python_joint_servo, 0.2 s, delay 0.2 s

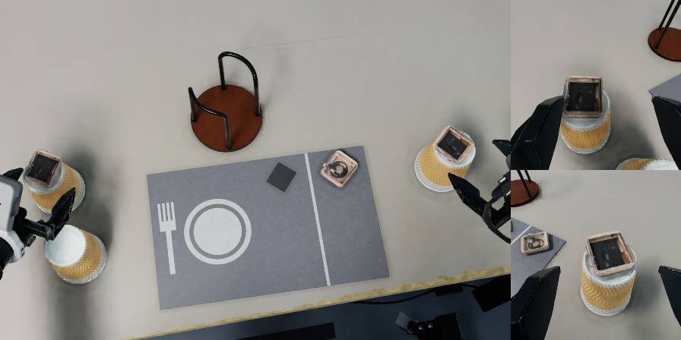R joints -9 -53 -27 -1 23 40 56, 320 -275 113, 77 45 -45, 50 -87 -1, 71. L joints -19 61 6 4 -43 35 -36, 349 264 116, 79 -41 -46, -45 -89 3, 69. Camera 73 32 938, 31 -3 -95, -11 -99 0
right.servo_j([-0.164, -0.927, -0.473, -0.018, 0.406, 0.694, 0.974])
right.gripper.move(0.071)
left.servo_j([-0.338, 1.069, 0.107, 0.078, -0.750, 0.605, -0.636])
left.gripper.move(0.069)

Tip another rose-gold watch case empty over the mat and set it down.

right.gripper.move(0.070)
left.servo_j([-0.338, 1.071, 0.104, 0.185, -0.707, 0.511, -0.697])
left.gripper.move(0.070)
